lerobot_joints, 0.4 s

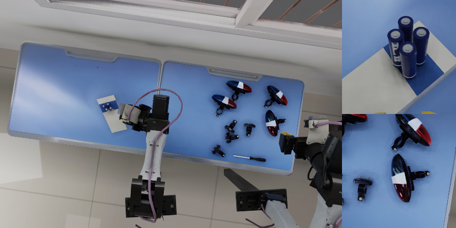R joints -12 77 98 -82 -5 -10, 279 -276 305, 48 -2 -87, -2 -100 1, 94. L joints -10 109 68 -36 -56 -72, 386 303 85, 27 79 -55, 94 -34 -3, 20. Camera 333 132 1217, 4 -1 -100, -5 -100 0
{"right_j1.pos": -12.5, "right_j2.pos": 77.0, "right_j3.pos": 98.1, "right_j4.pos": -82.4, "right_j5.pos": -4.9, "right_j6.pos": -10.3, "right_grip.pos": 100, "left_j1.pos": -9.7, "left_j2.pos": 109.1, "left_j3.pos": 68.0, "left_j4.pos": -35.7, "left_j5.pos": -55.8, "left_j6.pos": -71.8, "left_grip.pos": 22}

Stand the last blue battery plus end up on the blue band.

{"done": true}
